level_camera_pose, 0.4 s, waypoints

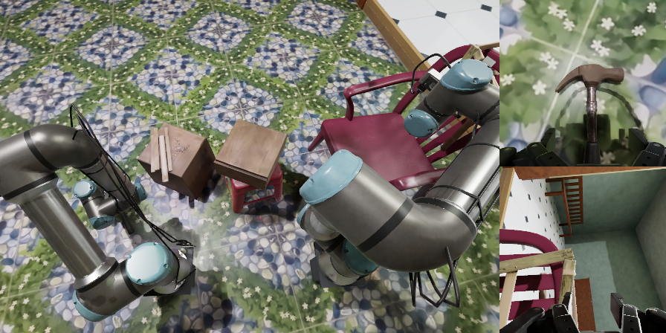R 672 507 600, 76 -3 65, 5 -99 -10, 51. L -649 1188 419, -10 99 14, 82 0 58, 87. Camera 1247, 1 88 47, 100 -1 0
R668627400576497565505401490051 L338797355490599514582500558087

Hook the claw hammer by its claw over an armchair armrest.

R668627400576497565504401490051 L337799356490599514582500557048
